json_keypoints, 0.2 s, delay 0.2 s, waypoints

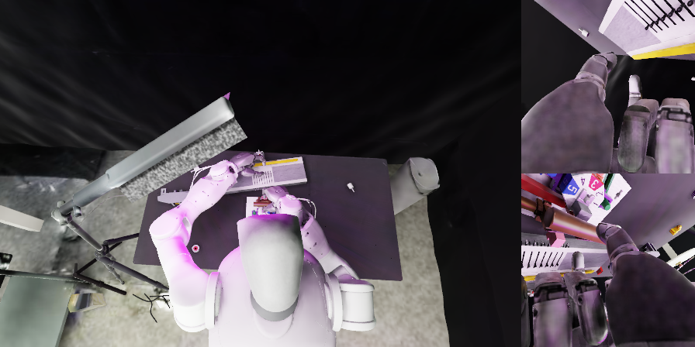R 391 19 114, 0 27 -96, -100 0 0, 36, tips -46 -73 199, -45 -119 200, -26 -79 97, -5 -80 91, 14 -85 82. L 555 32 114, -7 -70 -71, 99 -12 2, 31, tips -43 82 193, -43 122 194, -22 83 95, -3 85 90, 15 90 78. Camera 7 29 1301, 40 1 -91, 1 -100 -1
{"right": {"points": [390.8, -13.4, 229.5, 419.4, 19.5, 114.2, 363.2, 19.4, 114.0], "thumb": [-46.5, -72.9, 198.8], "index": [-44.8, -119.0, 199.5], "middle": [-25.5, -78.7, 97.0], "ring": [-4.5, -80.4, 90.8], "little": [14.0, -84.7, 81.8]}, "left": {"points": [563.3, 117.0, 198.7, 579.9, 29.5, 114.3, 529.4, 35.4, 113.6], "thumb": [-43.5, 81.7, 193.1], "index": [-42.6, 122.3, 193.7], "middle": [-22.2, 83.2, 95.4], "ring": [-3.1, 85.0, 89.7], "little": [15.4, 89.9, 78.1]}}

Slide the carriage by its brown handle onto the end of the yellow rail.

{"right": {"points": [391.0, -14.3, 226.9, 420.7, 16.5, 111.0, 362.0, 18.2, 111.3], "thumb": [-46.2, -73.7, 198.7], "index": [-44.7, -118.7, 199.5]}, "left": {"points": [563.3, 117.4, 198.4, 581.0, 29.8, 114.2, 528.7, 35.8, 113.4], "thumb": [-43.0, 82.7, 192.8], "index": [-42.5, 122.0, 193.6], "middle": [-22.2, 83.3, 95.3]}}
